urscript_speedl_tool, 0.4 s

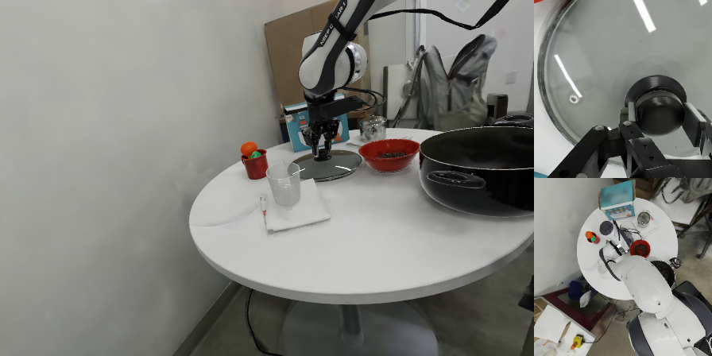R 120 291 815, -7 99 12, -88 0 -47, 45. Camera 345, -9 39 92, 98 22 0

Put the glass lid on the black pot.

speedl(in_tool([-0.056, 0.030, -0.083, 0.00, -0.01, 0.00]), a=5)
rq_move(243)
